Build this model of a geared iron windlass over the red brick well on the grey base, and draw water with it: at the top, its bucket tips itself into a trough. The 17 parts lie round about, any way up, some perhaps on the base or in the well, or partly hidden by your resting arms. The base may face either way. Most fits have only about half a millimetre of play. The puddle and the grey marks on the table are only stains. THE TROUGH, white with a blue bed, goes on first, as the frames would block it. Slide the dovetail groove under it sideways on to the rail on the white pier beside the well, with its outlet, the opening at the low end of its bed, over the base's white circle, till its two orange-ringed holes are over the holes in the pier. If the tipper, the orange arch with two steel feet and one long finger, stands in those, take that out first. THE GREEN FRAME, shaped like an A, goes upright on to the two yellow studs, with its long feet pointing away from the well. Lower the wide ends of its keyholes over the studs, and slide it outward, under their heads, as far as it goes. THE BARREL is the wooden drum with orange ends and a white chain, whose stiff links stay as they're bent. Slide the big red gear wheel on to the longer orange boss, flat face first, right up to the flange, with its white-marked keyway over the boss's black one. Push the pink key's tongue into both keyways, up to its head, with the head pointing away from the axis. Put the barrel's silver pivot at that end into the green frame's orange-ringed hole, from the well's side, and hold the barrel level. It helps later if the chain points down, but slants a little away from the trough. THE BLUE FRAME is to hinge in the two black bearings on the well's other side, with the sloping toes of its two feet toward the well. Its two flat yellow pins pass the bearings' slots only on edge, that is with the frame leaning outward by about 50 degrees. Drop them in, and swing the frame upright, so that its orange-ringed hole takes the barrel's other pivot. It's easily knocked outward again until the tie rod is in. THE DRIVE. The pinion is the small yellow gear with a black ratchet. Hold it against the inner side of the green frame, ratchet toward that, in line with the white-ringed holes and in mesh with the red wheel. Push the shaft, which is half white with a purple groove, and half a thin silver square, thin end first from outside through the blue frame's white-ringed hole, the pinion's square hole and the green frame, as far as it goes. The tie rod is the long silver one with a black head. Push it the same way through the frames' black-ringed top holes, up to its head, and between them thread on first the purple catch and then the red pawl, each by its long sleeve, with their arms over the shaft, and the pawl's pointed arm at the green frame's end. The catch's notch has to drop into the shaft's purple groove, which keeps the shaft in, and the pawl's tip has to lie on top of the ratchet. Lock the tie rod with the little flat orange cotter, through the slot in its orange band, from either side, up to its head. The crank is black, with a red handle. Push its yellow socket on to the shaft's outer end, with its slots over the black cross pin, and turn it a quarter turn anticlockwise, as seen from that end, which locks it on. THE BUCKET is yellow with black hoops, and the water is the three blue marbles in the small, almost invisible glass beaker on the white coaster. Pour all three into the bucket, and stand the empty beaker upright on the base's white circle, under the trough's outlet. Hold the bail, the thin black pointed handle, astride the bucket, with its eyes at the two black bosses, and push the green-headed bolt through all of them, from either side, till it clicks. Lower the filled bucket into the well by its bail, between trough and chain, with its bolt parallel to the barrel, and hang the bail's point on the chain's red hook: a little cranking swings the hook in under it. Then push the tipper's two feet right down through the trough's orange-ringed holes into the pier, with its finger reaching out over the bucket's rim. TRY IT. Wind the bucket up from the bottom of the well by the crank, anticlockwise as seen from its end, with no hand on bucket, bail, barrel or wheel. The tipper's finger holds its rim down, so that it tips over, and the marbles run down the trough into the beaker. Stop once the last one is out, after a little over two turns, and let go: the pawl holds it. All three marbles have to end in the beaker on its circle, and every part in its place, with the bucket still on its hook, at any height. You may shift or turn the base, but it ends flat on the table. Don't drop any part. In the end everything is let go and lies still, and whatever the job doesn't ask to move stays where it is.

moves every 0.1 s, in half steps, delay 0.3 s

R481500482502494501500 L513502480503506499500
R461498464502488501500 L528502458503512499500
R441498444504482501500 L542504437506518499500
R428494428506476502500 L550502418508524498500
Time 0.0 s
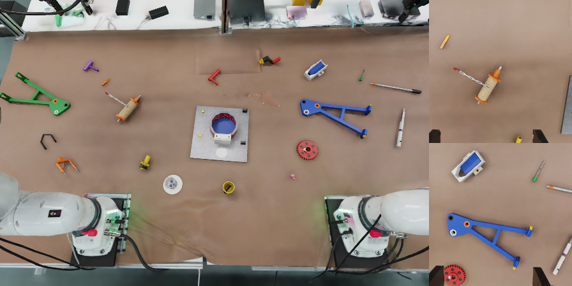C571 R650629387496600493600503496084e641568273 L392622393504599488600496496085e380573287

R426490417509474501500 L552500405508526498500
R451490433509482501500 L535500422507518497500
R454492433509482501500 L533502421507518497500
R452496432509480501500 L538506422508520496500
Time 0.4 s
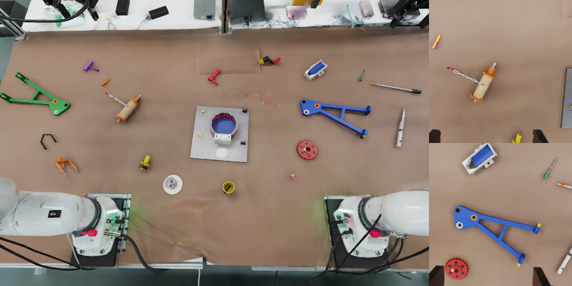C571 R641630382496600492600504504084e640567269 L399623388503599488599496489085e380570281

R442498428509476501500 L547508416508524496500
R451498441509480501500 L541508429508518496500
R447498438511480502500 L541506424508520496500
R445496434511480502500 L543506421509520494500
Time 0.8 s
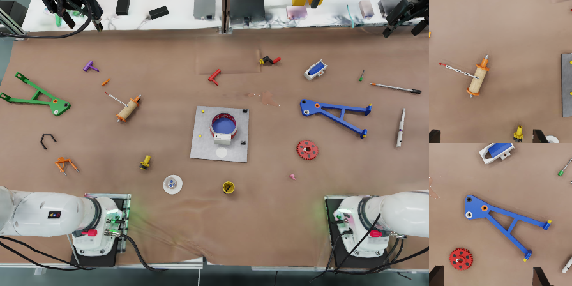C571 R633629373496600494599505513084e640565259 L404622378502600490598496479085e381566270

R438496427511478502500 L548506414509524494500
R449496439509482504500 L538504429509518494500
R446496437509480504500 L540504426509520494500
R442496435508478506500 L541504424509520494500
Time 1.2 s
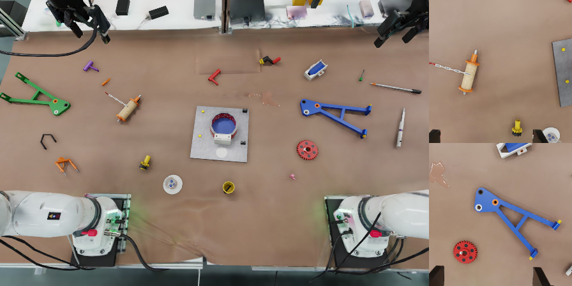C571 R625629365497600495597504523084e640565250 L411623368502600492595496470085e382564259

R434498429508476506500 L548506417509524494500
R445498442508482506500 L538506432508520496500
R442496439510482507500 L541506429508520496500
R440496436509480508500 L542506427509520494500
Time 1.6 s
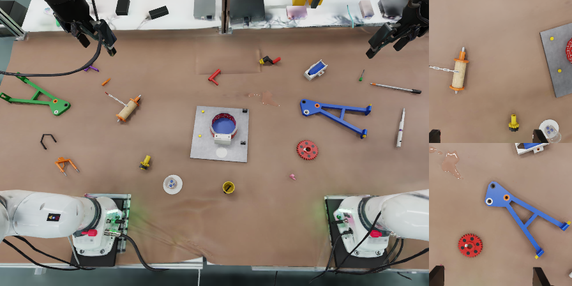C571 R616628357498600497595503532084e640565242 L417623359502600495592496461085e381564250

R432496428509478508500 L549506420509524494500
R445496442507482507500 L537504434507518493500
R445496439510482507500 L540504430509520494500
R441496437509480508500 L542504427509522494500
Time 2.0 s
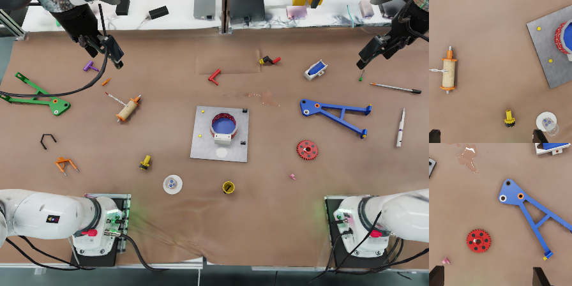C571 R607628349497600499591503541084e641566235 L423624349502600497588497452085e381564241

R433496431509476508500 L549506420509524494500
R447496443507482507500 L537506434509518494500
R445496442508482506500 L538504432509520494500
R443496438507480507500 L539504427508522491500
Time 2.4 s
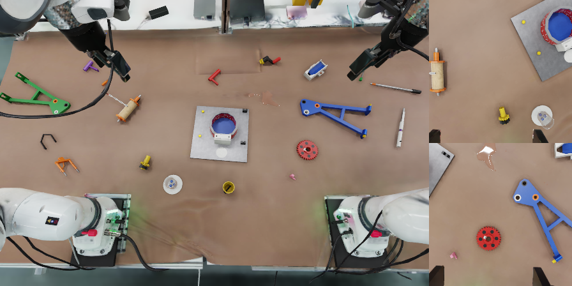C571 R599628341496600500587503550084e643568229 L430625340502600499583497444085e379565233

R433496431509478508500 L546506420508524491500
R449496444507482507500 L536504435507518493500
R448496441509480508500 L537504434509520494500
R445496439509480508500 L540504430509520494500
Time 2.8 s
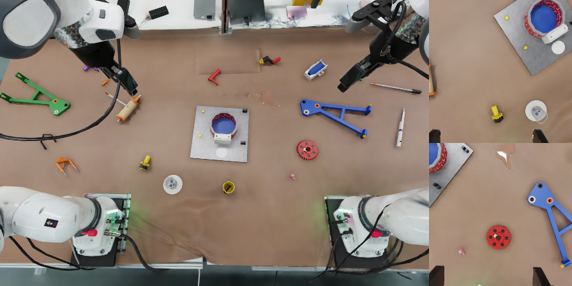C571 R591628334496600501582503556084e644569225 L435625332503600501578498438085e378567227

R435496432509478508500 L547506423509524494500
R449496444507482507500 L538504436507520493500
R447496443507482507500 L537504434507520493500
R444496441507480507500 L538504432507520493500
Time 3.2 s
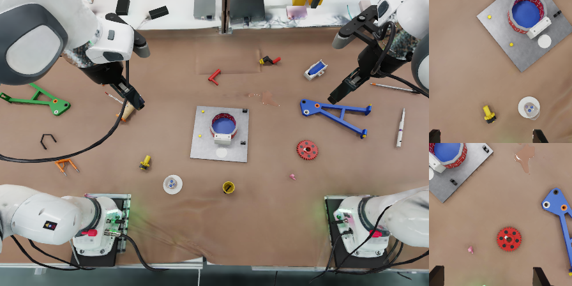C571 R582627326495600503577502564084e646571221 L442626322504600503572499430085e375569221

R439496437507480507500 L542506427507522493500
R450496445507482507500 L535504437507520493500
R456496451506484506500 L521502458507514493500
R464496457504486508500 L507502478504508493500
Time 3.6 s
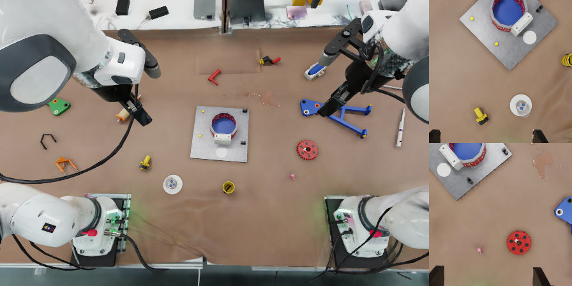C571 R572627317494600505569501572084e648572219 L449626311505600505564500423085e372571216

R466496461504488508500 L501500491504504493500
R470496466504490508500 L500502493502504494500
R475494469504490508500 L502500494502504494500
R479494474504492508500 L500500493502504494500
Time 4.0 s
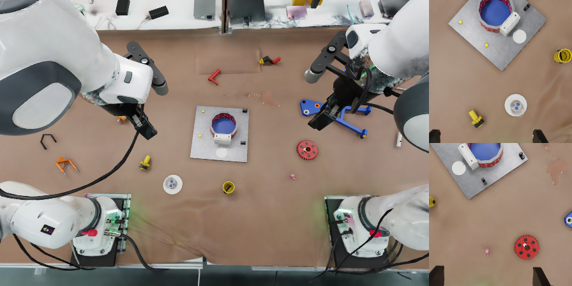C571 R566627310493600506563500577084e649573218 L453627306506600507560502420085e370572213

R482494476503494507500 L502500494502504494500
R484494477503494507500 L502500494502504494500
R486494478503494507500 L502500494502502494500
R483494479503494507500 L500498493502502494500
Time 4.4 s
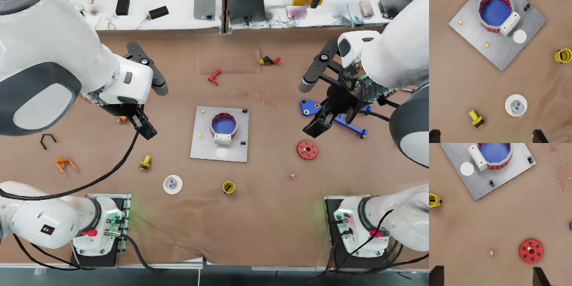C571 R562627306492599507560499580084e650573217 L452627306506600507559502419085e370572213

R488492482503496507500 L500498493502502494500
R490492486503496507500 L500498493502502494500
R495492489502498508500 L500498493502502494500
R497492491502498508500 L500498493502502494500
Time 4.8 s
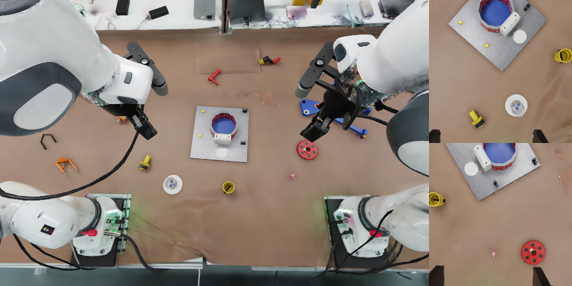C571 R560627304492599507558499582084e650573217 L452627306506600507559502419085e370572213

R497492491502498508500 L500498493502502494500
R498492492503498507500 L499500494
R498492492503498507500
R498492492503498507500
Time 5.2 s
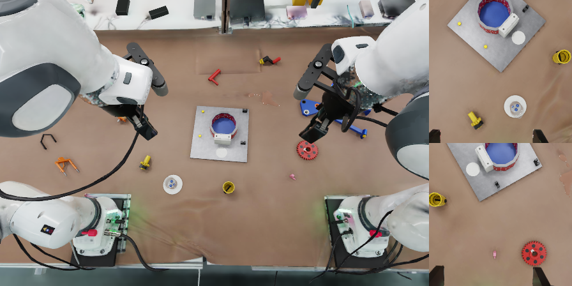C571 R559627304492599507557499582084e650573217 L453627305507599507559501419085e370573212

R498492492503498507500
R498492492503498507500
R500494493501498506500
R502498494
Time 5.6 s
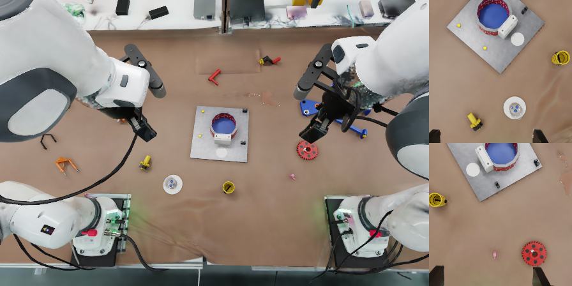C571 R559627304492599507557499582084e650573217 L453627305509599508559501419085e369574211

R504502498
R503504499
hold
hold
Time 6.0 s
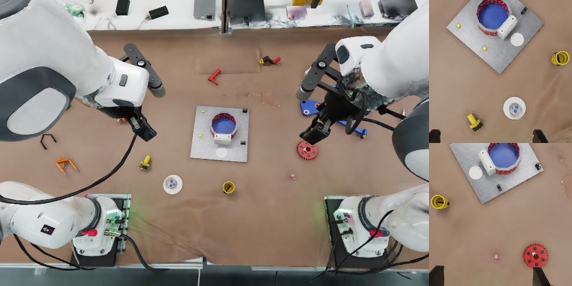C571 R558626303489599508557499582084e651574215 L453627305509599508559501419085e369574211

hold
hold
hold
hold
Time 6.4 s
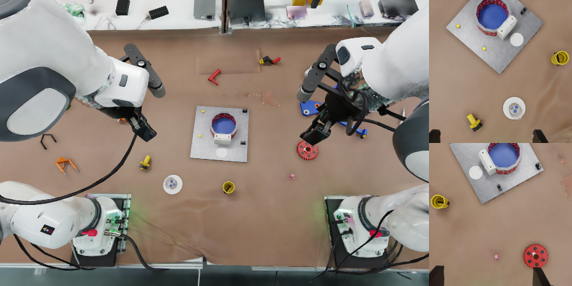C571 R559626303489599508556499583084e651574215 L453627305509599508558501419085e369574211

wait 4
R508512520500510500500
R519524539500520500500
R531536562500530500500
R541544578501538498500
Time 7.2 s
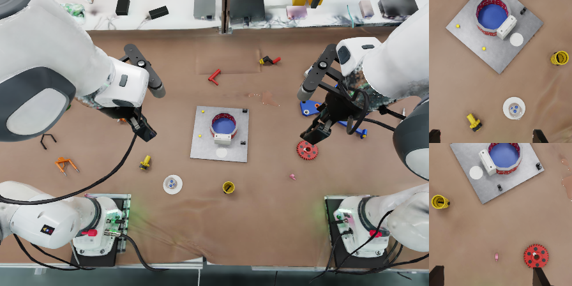C571 R559626303489599508557500582084e651574215 L453627305509599508558501419085e369574211

R543546584502540497500
R543546587501540496500
R542546588502540494500
R543546591500542493500
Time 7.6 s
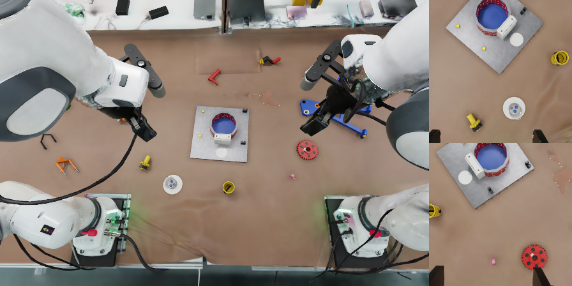C571 R562631310487599509566502575084e650574215 L453627305509599508558501419085e369574211

R542546595500542493500
R541548597500542493500
R539548596500540493500
R539548596498540492500
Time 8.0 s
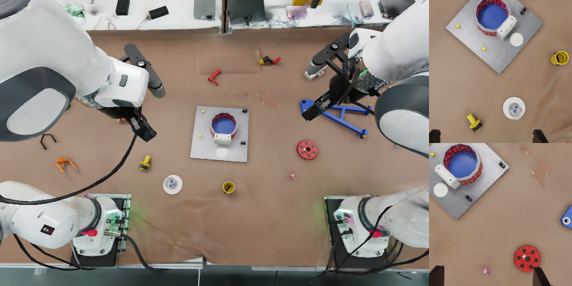C571 R569637321488599512579502561084e646573215 L453627305509599508558501419085e369574211

R540548594498540492500
R540548594498540492500
R539550596498540492500
R538550595498540492500
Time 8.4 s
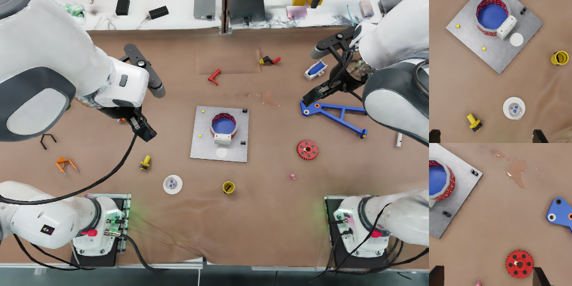C571 R575644333491599514589502545084e641571220 L453627305509599508558501419085e369574211

R538550595498540492500
R535548595498540492500
R534546597497540493500
R533546599497540493500
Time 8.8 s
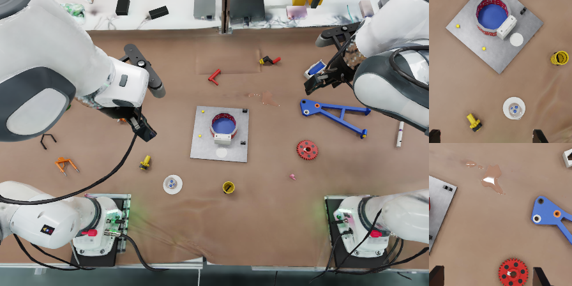C571 R581650343493599515596502529084e638569226 L453627305509599508558501419085e369574211

R531546600499538494500
R530548602499538494500
R530550602498538496500
R518538577496528495500
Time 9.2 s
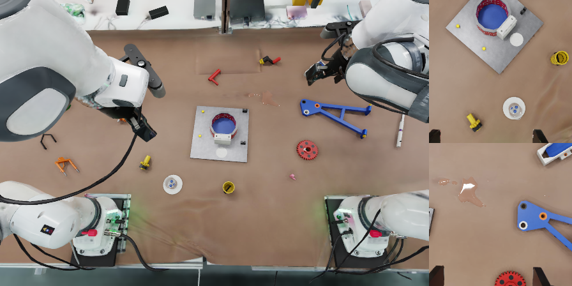C571 R588657356497599516600501507084e634566236 L453627305509599508558501419085e369574211

R518538577496528495500
R519540583498530496500
R527546593499534494500
R519538575498526496500
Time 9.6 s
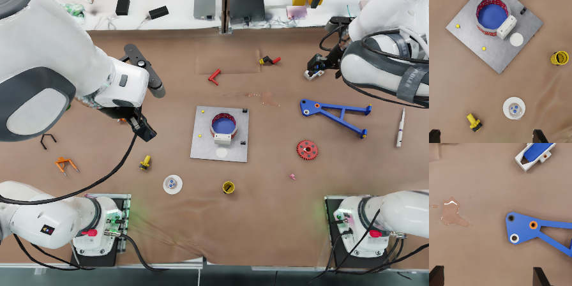C571 R593663365500599517600501492084e632565246 L453627305509599508558501419085e369574211

R520544581497526498485
R521548584497528498485
R527552593499534497486
R520544578499526497500
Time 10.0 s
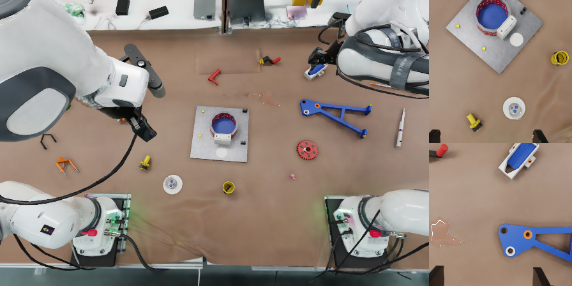C571 R598668375503599516597501476084e632565257 L453627305509599508558501419085e369574211

R522550582499528497500
R524552586498530496500
R531556593499534497500
R523550580498526499500
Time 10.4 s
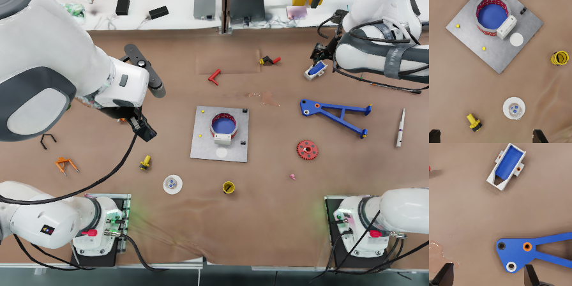C571 R602674384505599516593501463069e633567267 L453627305509599508559501419085e369574211

R525556584498526499500
R527560585498528499500
R531564593499532497500
R525556582499526497500
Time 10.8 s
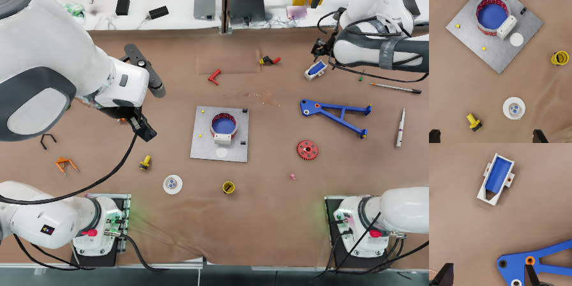C571 R606680392508599515587501450069e634569277 L453627305509599508559501419085e369574211

R524562583499526497500
R524566583499528497500
R528572588499532497500
R519564575499526497500
